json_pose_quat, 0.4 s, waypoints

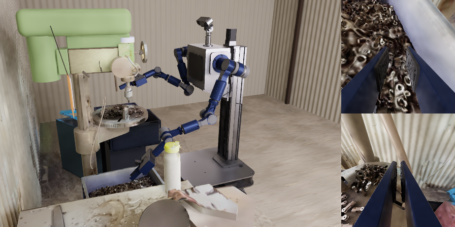R 615 -228 144, 94 12 -31, 13 -99 0, 5. L 702 370 -224, 63 -22 -74, -34 -94 -1, 24. Base. Camera 1040 1834 702, -34 -88 -34, -93 36 0
{"right": {"position": [0.615, -0.228, 0.144], "rotation": [0.038, -0.808, -0.054, -0.585], "gripper": 0.005}, "left": {"position": [0.702, 0.370, -0.224], "rotation": [0.058, 0.920, -0.161, 0.353], "gripper": 0.024}, "base": [0.000, 0.000, 0.000]}

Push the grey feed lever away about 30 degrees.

{"right": {"position": [0.632, -0.228, 0.142], "rotation": [0.040, -0.808, -0.050, -0.585], "gripper": 0.004}, "left": {"position": [0.701, 0.368, -0.200], "rotation": [0.058, 0.919, -0.162, 0.354]}}
